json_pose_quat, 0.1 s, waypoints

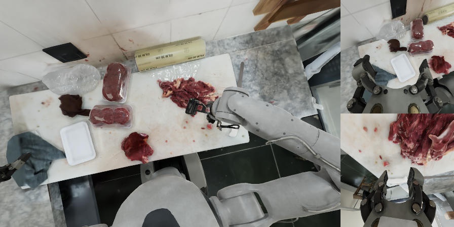R 315 -290 119, 0 0 -100, 85 -52 0, 55. L 359 444 312, 78 -30 -55, -37 -93 -2, 121. Camera 311 -92 782, 7 -2 -100, -25 -97 0
{"right": {"position": [0.315, -0.290, 0.119], "rotation": [0.001, 0.871, 0.490, -0.003], "gripper": 0.055}, "left": {"position": [0.359, 0.444, 0.312], "rotation": [0.081, 0.864, -0.173, 0.467], "gripper": 0.121}}

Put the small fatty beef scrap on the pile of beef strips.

{"right": {"position": [0.271, -0.293, 0.106], "rotation": [0.000, 0.879, 0.478, -0.003], "gripper": 0.056}}
